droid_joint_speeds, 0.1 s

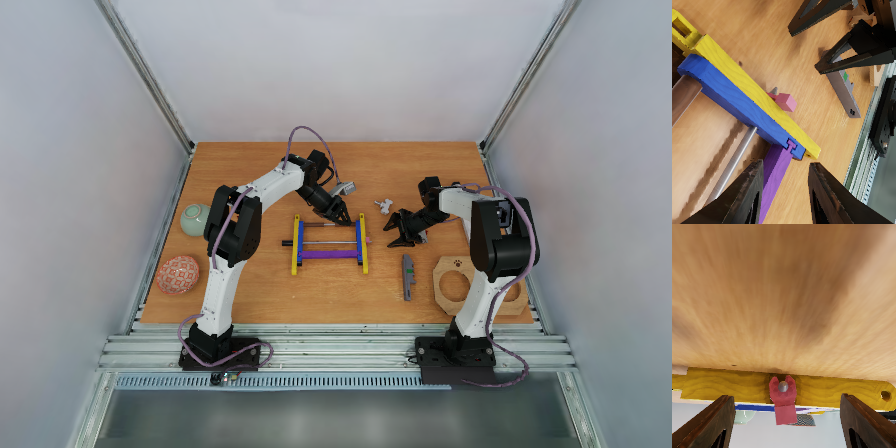R joints 6 112 67 -43 -40 88, 328 -162 39, -4 65 -76, -99 -12 -5, 56. L joints -28 132 108 -61 49 13, 348 -25 97, -31 -69 -66, -56 -43 71, 26. Camera -107 4 858, 51 0 -86, 0 -100 0

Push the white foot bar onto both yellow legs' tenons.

[-0.11, -0.10, 0.03, -0.08, 0.41, -0.65, 0.40, 0.00, 0.00, 0.00, 0.00, 0.00, 0.00, 0.72]
